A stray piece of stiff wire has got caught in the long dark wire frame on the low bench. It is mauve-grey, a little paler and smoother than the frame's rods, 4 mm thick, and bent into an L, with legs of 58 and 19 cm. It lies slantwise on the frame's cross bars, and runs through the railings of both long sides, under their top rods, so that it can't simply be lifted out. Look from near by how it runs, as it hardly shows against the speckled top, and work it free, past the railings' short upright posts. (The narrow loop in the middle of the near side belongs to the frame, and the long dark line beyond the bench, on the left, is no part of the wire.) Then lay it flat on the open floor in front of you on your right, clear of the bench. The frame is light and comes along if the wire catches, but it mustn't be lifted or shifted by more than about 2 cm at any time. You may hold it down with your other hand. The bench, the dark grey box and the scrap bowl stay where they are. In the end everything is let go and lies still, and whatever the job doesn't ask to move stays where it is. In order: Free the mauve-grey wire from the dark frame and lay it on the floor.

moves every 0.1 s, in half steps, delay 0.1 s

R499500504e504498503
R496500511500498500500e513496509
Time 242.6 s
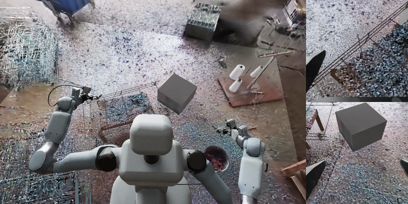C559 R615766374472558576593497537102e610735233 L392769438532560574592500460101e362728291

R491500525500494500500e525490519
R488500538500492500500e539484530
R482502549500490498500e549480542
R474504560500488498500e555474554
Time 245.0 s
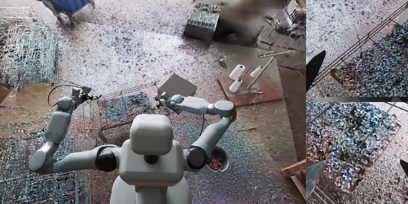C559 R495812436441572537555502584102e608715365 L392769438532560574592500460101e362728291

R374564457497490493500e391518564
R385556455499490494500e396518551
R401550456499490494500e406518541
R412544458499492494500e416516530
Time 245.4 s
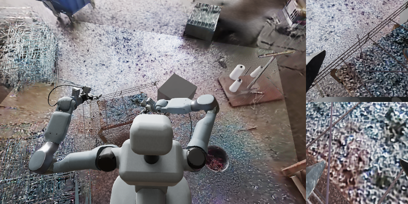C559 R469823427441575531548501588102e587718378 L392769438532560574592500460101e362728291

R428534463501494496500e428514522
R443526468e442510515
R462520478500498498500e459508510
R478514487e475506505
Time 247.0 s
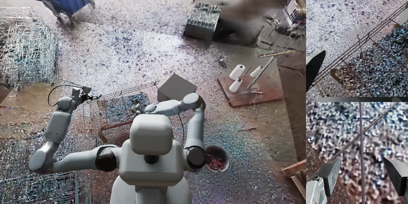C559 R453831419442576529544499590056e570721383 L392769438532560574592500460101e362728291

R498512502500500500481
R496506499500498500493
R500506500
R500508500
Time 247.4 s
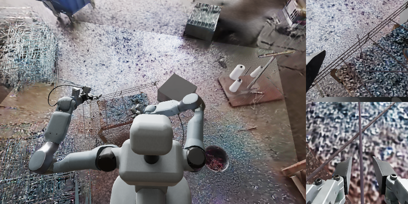C559 R453833420442576529544499590031e569723383 L392769438532560574592500460101e362728291

R500512498
R498512498
R498512498
R498512498
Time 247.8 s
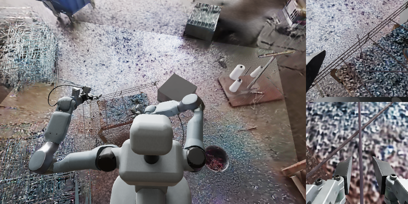C559 R453835420442576529544499590031e569724383 L392769438532560574592500460101e362728291

R500512498
R500500500
R500500500
hold
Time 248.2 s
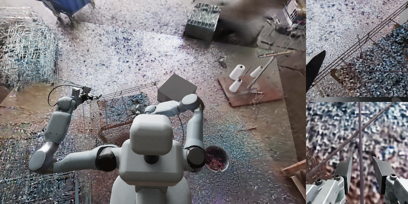C559 R452835420442576529544499590031e568724383 L392769438532560574592500460101e362728291

hold
R500498500500500500470
R500498500500500500470
R500498498500500500480
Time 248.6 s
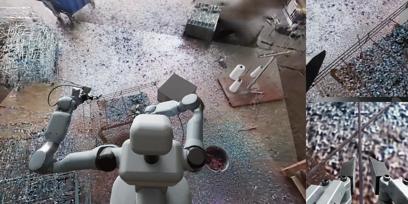C559 R452835420442576529544499590012e568724383 L392769438532560574592500460101e362728291

hold
hold
hold
hold
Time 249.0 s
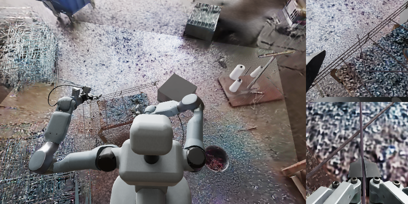C559 R452835420442576529544499590004e568724383 L392769438532560574592500460101e362728291

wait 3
R494492499502496498497
R489484496503492496497
R473486484502478498497
R460494476500466500497
R460502478500464498497
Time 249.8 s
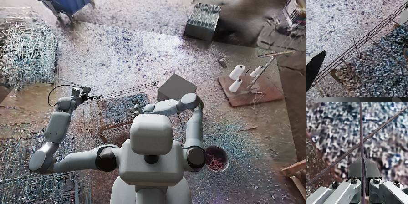C559 R449833417440577523534498594004e566722384 L392769438532560574592500460101e362728291

R460502484502464498497e467508504
R458496486504464501497e471514502
R458494488504466503497
R465482501509476508497
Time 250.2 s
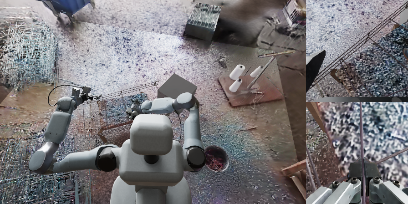C559 R440832412436577508508497600004e560722384 L392769438532560574592500460101e362728291

R476474518514486511497
R482476527509490508497e502512498
R478480528503488505497e492518498
R478466526498492502497
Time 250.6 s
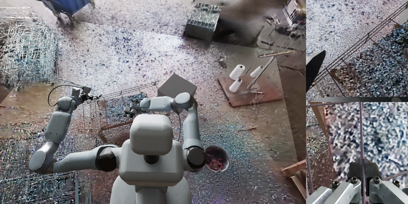C559 R435827414431573504496491599004e557722384 L392769438532560574592500460101e362728291

R484454519496494497497
R501432516495498495497
R515422515493502493497
R532416514493506495497e543462498
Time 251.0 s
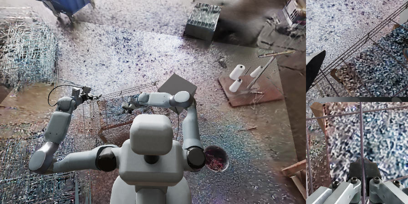C559 R434818418433574499493495600004e556718384 L392769438532560574592500460101e362728291

R540414512493508496497e556468495
R526446505494504499497
R502476498
R496500491
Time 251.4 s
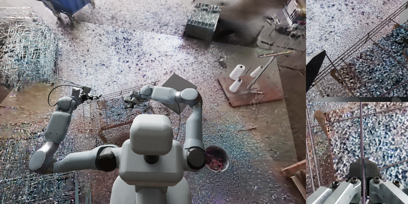C559 R440804421435576499497499600004e563711384 L392769438532560574592500460101e362728291

R499504496
R501504496
R501502496
hold
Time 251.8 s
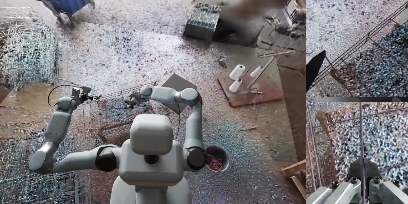C559 R440804420435576499497499600004e564711384 L392769438532560574592500460101e362728291

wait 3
R511502506502502498497e506496499
R544504527503508496497e525486497
R591506555507514495497e551468490
R641504583511522496497e577450481
R684500592511530494497e598438468
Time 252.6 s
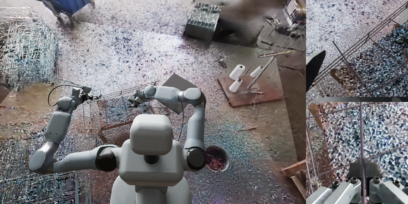C559 R451806426436577505503496600004e571707382 L392769438532560574592500460101e362728291

R723496591509538494497e613432453
R749486582509544496497e625428435
R769482564508552500497e631430414
R776478536507558507497e635438394
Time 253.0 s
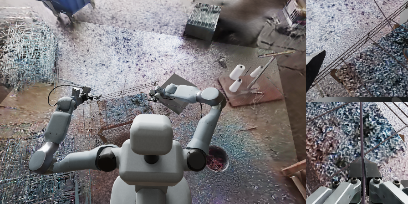C559 R497804444443577527532490594004e593695371 L392769438532560574592500460101e362728291

R771480503504564513497e633452375
R754486473502568519497e625470362
R721492444501568527497e615490354
R685504421498570532497e601512351
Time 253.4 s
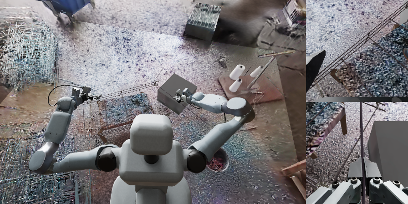C559 R550801445454570554572494570004e619688347 L392769438532560574592500460101e362728291

R643514408497568536497e584532354
R595522403496562540497e568548365
R554528405494556542497e552560380
R521530413492550541497e537566395
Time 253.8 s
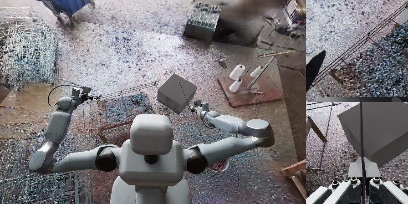C559 R578804428467561572594517529004e635694319 L392769438532560574592500460101e362728291

R496526426492542539497e525566413
R481520441493534533497e515558434
R478514459495524524497e509546455
R482506478499512514497e505528474
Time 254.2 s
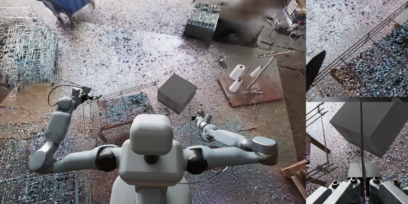C559 R578810414473558577591541501004e641706303 L392769438532560574592500460101e362728291

R493500495501506506497e502512490
hold
R500496502
hold
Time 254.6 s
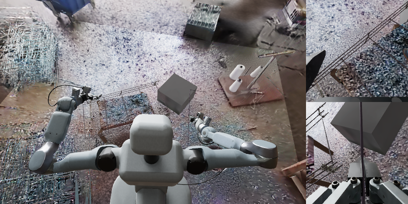C559 R577811412474557578589545497004e641709301 L392769438532560574592500460101e362728291

hold
hold
hold
R513502505500502498497e500502498
R544516513501506494497e502520482
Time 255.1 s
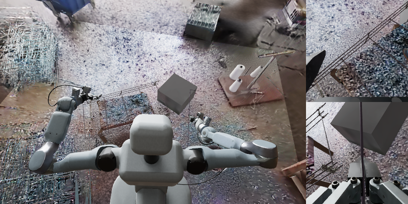C559 R577811412474557578589545497004e641710300 L392769438532560574592500460101e362728291

R590536520502512488497e503548462
R630560522503520484497e500576447
R651586520502524480497e493602444
R656618506496526479497e482624446
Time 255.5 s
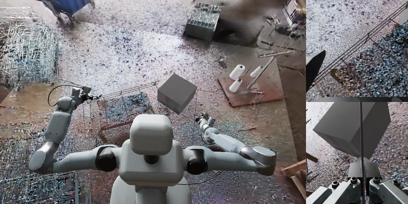C559 R595819416486557581592537489004e641721293 L392769438532560574592500460101e362728291

R637646497490526480497e470642457
R604668488485524481497e454654475
R560686485481518482497e440656496
R513692488479510484497e427654518
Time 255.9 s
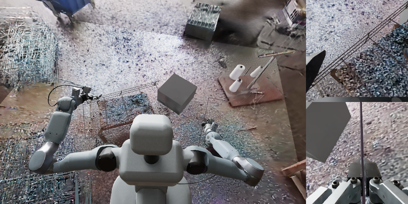C559 R618849415508564577594522473004e634748286 L392769438532560574592500460101e362728291

R470682498479502484497e417640537
R437660508478498486497e415622550
R419634517480494488497e415600557
R418600524484490489497e426576555
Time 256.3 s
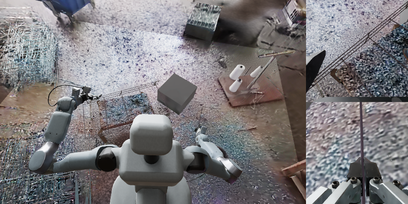C559 R610883414516573567595507470004e618775292 L392769438532560574592500460101e362728291

R433570521490492490497e442552546
R458540514493494493497e466528530
R485518503e485510513
R502504500
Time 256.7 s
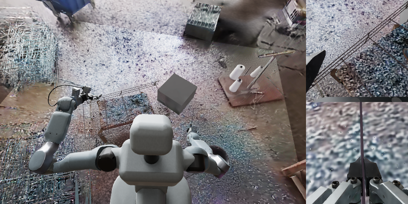C559 R598895418516576562597500475004e608785300 L392769438532560574592500460101e362728291

R504502499
hold
hold
hold
